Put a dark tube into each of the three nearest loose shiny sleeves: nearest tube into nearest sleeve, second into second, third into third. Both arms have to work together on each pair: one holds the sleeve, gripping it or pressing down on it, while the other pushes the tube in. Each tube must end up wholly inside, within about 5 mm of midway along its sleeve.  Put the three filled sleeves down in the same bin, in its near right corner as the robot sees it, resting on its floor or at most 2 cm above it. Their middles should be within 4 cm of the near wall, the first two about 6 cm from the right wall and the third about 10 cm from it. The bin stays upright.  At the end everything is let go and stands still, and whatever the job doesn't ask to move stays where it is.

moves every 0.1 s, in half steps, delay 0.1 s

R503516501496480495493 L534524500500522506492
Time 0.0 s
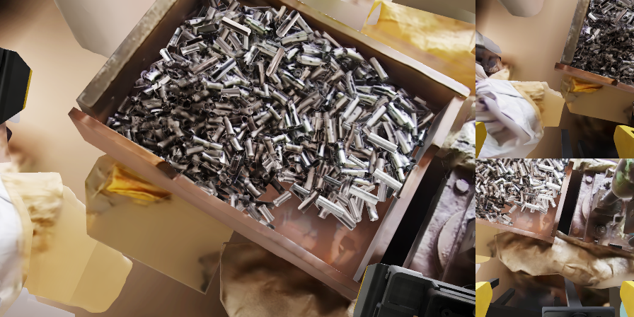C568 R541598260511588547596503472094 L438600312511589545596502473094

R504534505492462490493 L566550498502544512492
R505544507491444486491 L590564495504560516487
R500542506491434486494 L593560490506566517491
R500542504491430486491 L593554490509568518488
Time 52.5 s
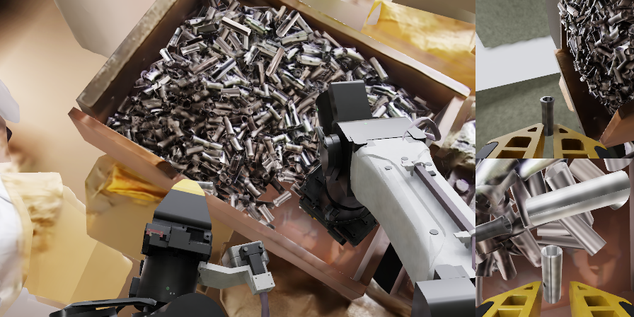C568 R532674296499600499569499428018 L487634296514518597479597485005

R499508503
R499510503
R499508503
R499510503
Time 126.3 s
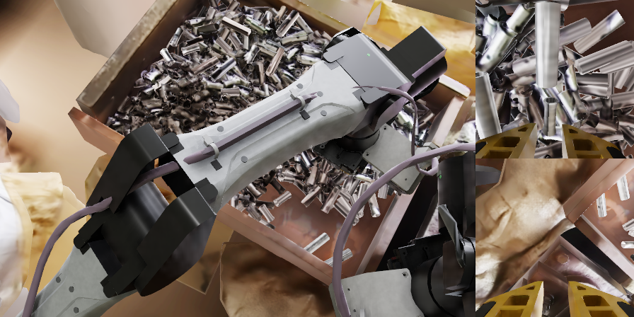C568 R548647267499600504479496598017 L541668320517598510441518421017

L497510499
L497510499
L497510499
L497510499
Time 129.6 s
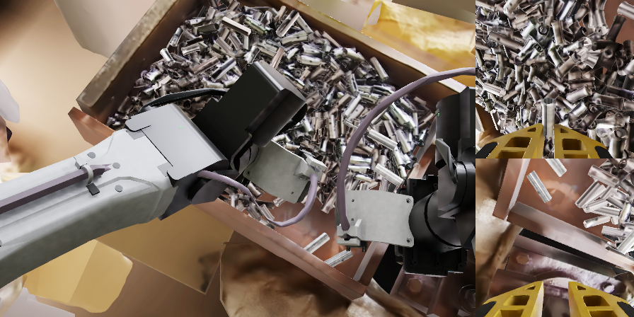C568 R551650287500599510513490599017 L503649317521580556456559432006

R521524610507576502500 L416414442575464484495
R519532594504568500500 L410416444576462481495
R515540580503558501500 L405416447576458481495
R509552550496540501500 L401418443576456481495
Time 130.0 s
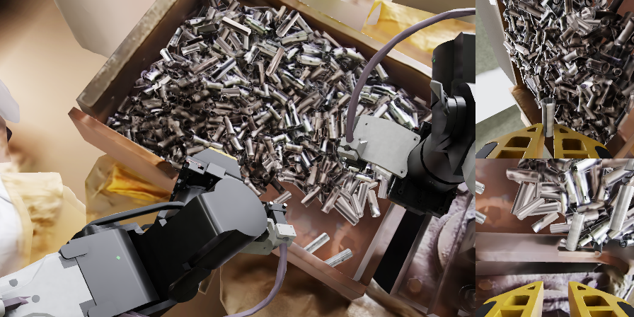C568 R554653303503599513546487588017 L494643305521553582466583455006

R506562532492526501500 L399418442578456479495
R502548516491514499500 L418430465556462483495
R501530513496508500500 L436448488532470494495
R501512513 L458458501518478495495
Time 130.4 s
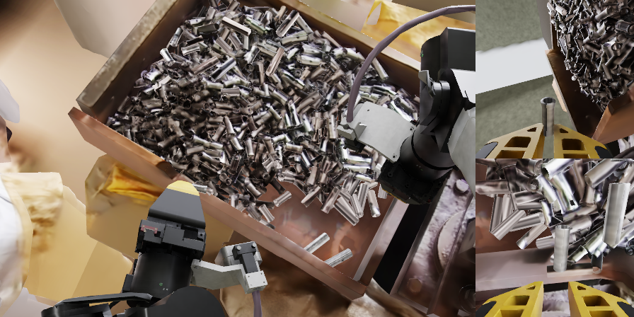C568 R555660307503600509557491582017 L484636297513523597477595481006

R499508513 L474464499512486491495
R501508513 L482466498509490490495
R500510511 L486468497508494488495
R499510509 L489476498505496492495
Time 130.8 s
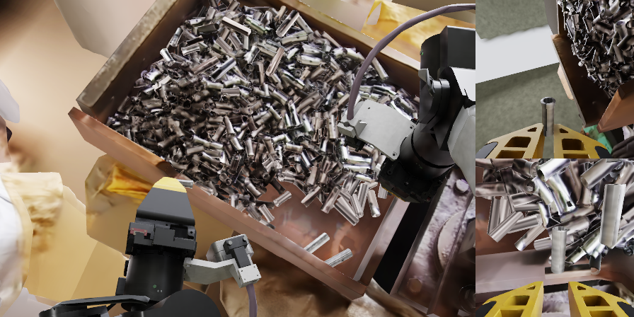C568 R555660308503600509558491581017 L481633297507518598477596484006

R498510505 L493486498502498495495
R499504503 L497496499
hold
hold
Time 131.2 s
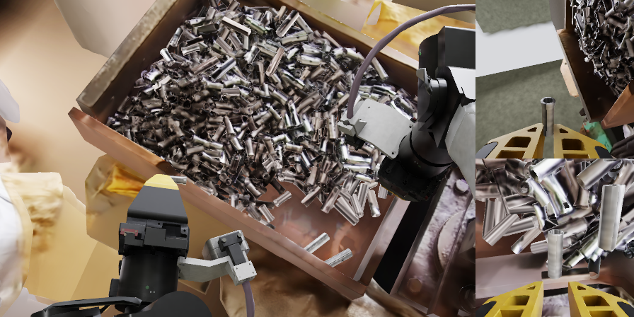C568 R555662308504600508559491580017 L480631297505516599480597485006

hold
R499508503500500500505
R498516505499502503505
R497524503497504503500
R496528501494506502500
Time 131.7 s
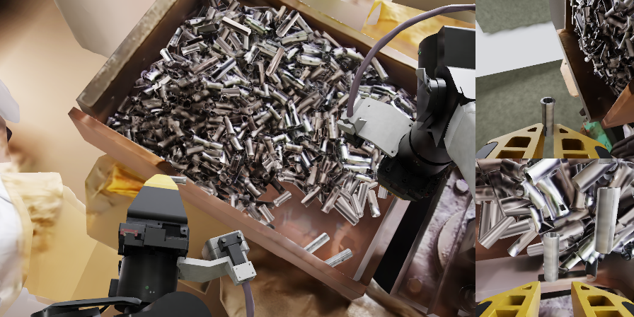C568 R556663309504600509559491580021 L480631297505516599480597485006

R497520499
R497516499
R498514501
R497520499496500501500
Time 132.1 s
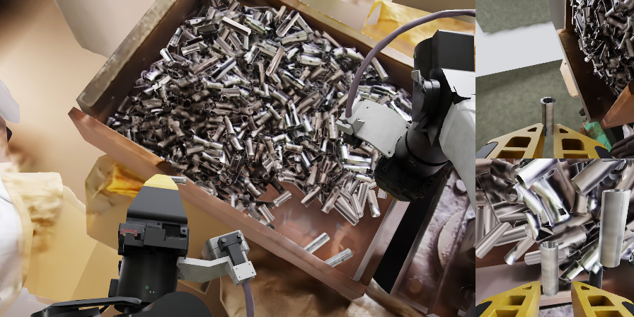C568 R556665310504600508561492579021 L480631297505516599481597485006

R498526494492500501500
R497526493492500501500
R499516496
R497512497
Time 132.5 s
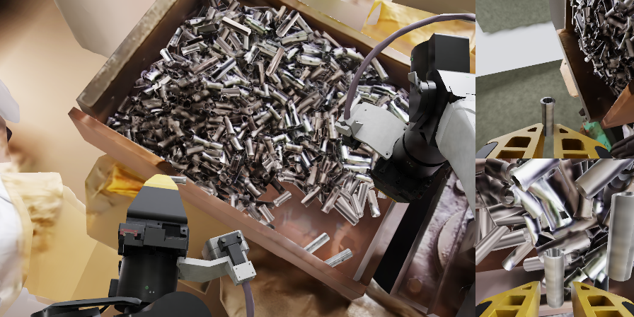C568 R556668310503600506561493579021 L480631297505516599481597485006

R497512497
R497512497
R497512497
R497512497
R497510497
R497510497
R497512497498498501495
R496512495498498501495
R496510495
R497510493
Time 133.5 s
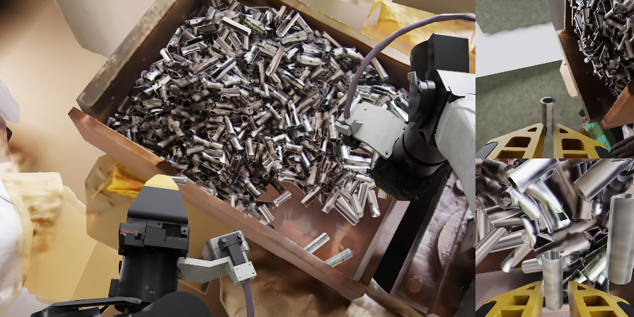C568 R556668310503600506561493579017 L480631297506516599481597485006

R497510493
R497510493
R497508493
R497510493
R497510493
R497510493
R497510493
R497510493
R496508491
R495510491
R494510490
R493510488
R493510488
R493510488
R493510488
R493508488
R493510488
R493510488
R493510488
R493510488
R494510485494498502500
R493512481494498502500
R492514479493498503500
R491514478492498501500
R491514478492500501500
R493514477493500503500
R491514478493500503500
R491514478493498503500
R491514478493498503500
R491514478493498503500
R491514478493500503500
R491514478493500503500
R492514479497498499500
R493514481504498494500
R495514481511500489500
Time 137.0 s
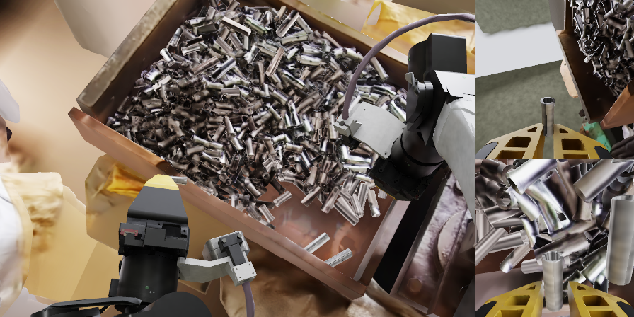C568 R556668310505600507561491579016 L480631297506516599481597485005

R495512481512500487500
R495514476505500492500
R494514474
R494514474494502500500
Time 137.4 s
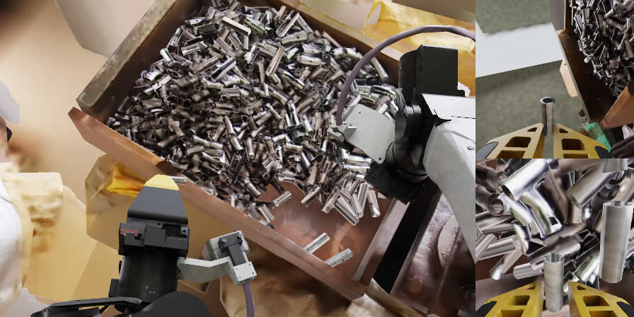C568 R555668311511598517560480578016 L480631297506516599481597485005

R494514474492502501500
R494514474492500501500
R494514474492500501500
R494514474493500503500
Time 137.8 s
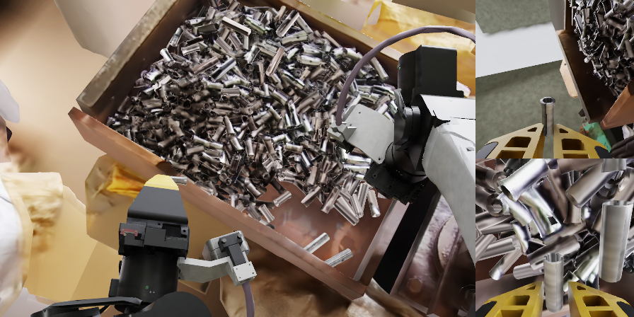C568 R555668311512598517560479577016 L480631297506516599481597485005

R494516474493500503500
R494512479488500507500
R493510481483500511500
R491510488480500516500
R490512497483500517500
R489510500489500517500
R489510500495500515500
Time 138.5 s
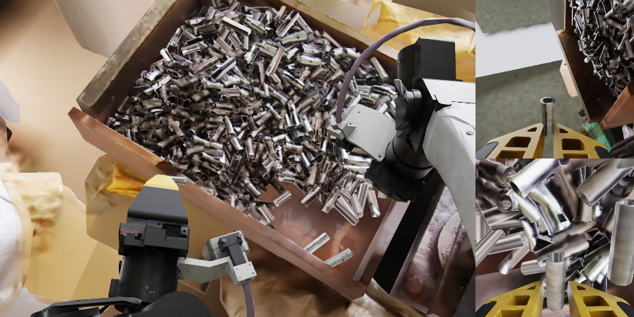C568 R555668310509599508560488579016 L480631297506516599481597485005

R489510498498498511500
R490510495498498511500
R490510495496498512500
R490510495496498512500
R490510495498498511500
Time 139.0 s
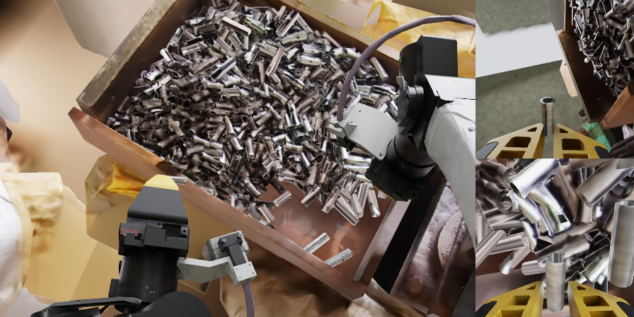C568 R555668310508599508561489579016 L480631297506516599481597485005

R490510495497498510500
R490510495495498510500
R490510495497498510483
R490510497497498510483
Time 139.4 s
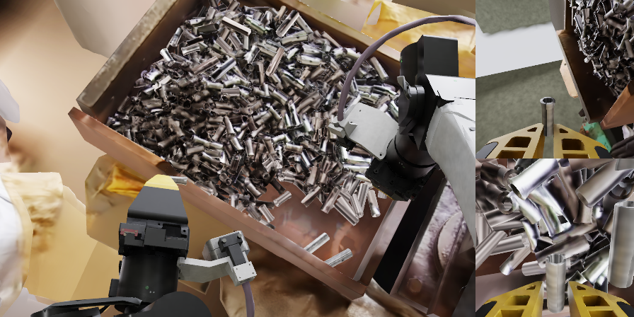C568 R555668310507599508561490579015 L480631297506516599481597485005

R492510495497498508486
R494510496497498508487
R494510496497498508487
R494510496497498508490
R494510496497498508490
R492510497497498508490
R494510496497498508490
R494510496497498508490
R494510496497498508490
R492510497497498508490
R494494507502498506490
R496476517507498506490
R494456507505498507490
R494436496500498506490
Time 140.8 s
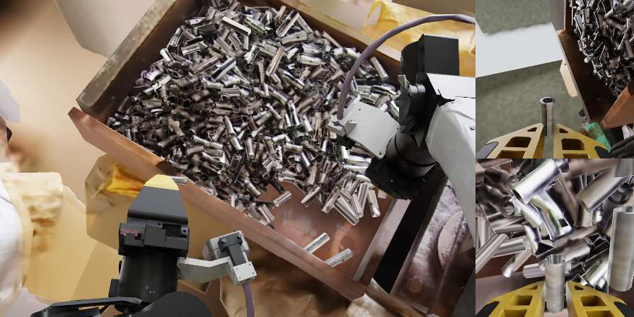C568 R554668310505600507561491579014 L480631297506516599481597485005

R489422489498488507490
R487414494503478507490
R479412495504462511490
R474412493506450517490
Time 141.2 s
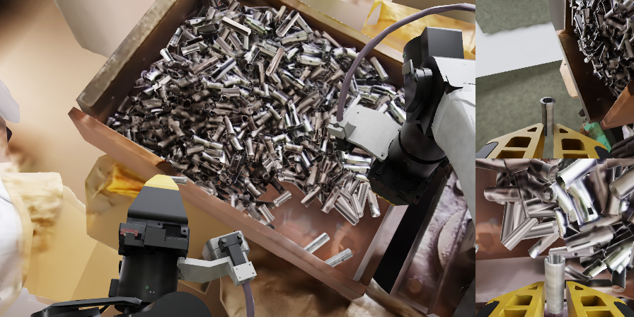C568 R552663305500600497557502582014 L480631297506516599481597485005

R469410492508442521490 L539508502502498499495
R467410491508436521490 L578514502
R464412490509434522490 L604520503500494500495
R464414490509434522490 L606518502501492497495
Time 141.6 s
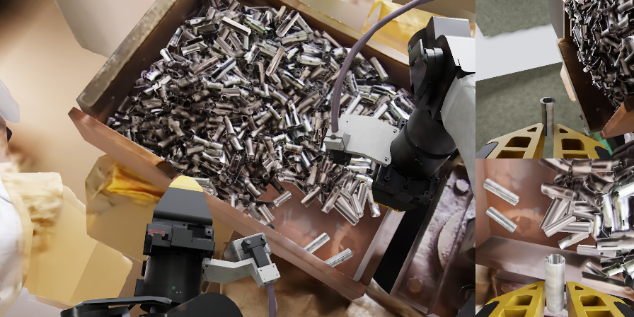C568 R548656301492599488534514593014 L489633297507517598478596485005

R458422490509438522490 L604514503503490492495
R451432491510444520490 L602516504505490492495
R444448494510460515490 L591516504506490493495
R438460496511474511490 L582516503504490494495
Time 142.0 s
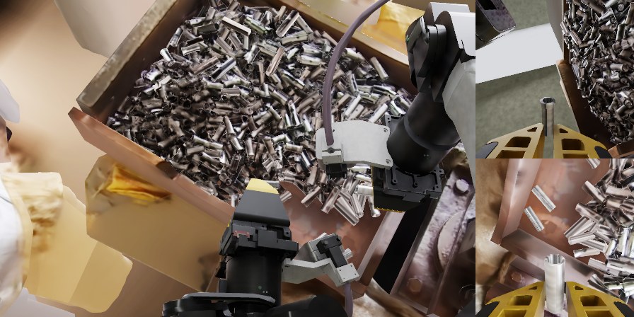C568 R542648297485597482506519598014 L508636297505517598478596484005

R455464500511486506490 L563514504504492494495
R475464501512492504490 L553512503505492492495
R492464501511496502490 L529508502505494496495
R496464501511498502490 L511508500504494499495
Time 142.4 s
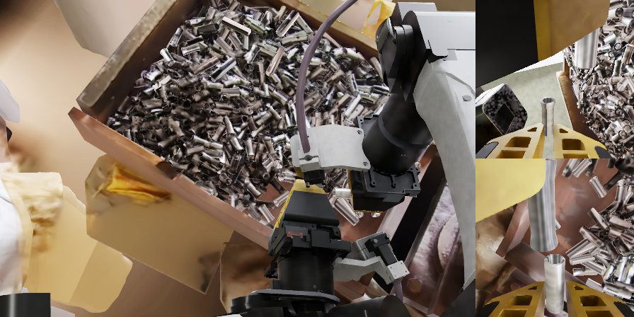C568 R536648297484597480497520598014 L519638298503516599480597485005

R496464501511498502490 L500506500
R496464501511498502490 L498506501
R496468501510498503490 L500508500
R496476501507498502490 L500508500
